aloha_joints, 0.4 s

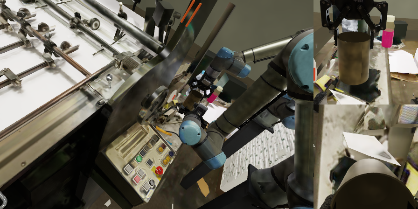R joints 108 -65 112 -137 -91 103, 474 -19 -4, 0 -1 -100, 100 9 0, 78. L joints 90 -46 134 -193 -159 -105, 423 191 18, 8 -94 -34, -100 -8 0, 87. Camera 441 919 479, 19 -78 -60, -78 -49 39
[1.570, -0.811, 2.346, -3.368, -2.779, -1.827, 0.99, 1.882, -1.135, 1.963, -2.397, -1.580, 1.806, 0.89]

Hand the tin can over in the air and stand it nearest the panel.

[1.570, -0.811, 2.346, -3.368, -2.779, -1.827, 1.00, 2.078, -1.113, 1.838, -2.294, -1.578, 2.001, 0.43]
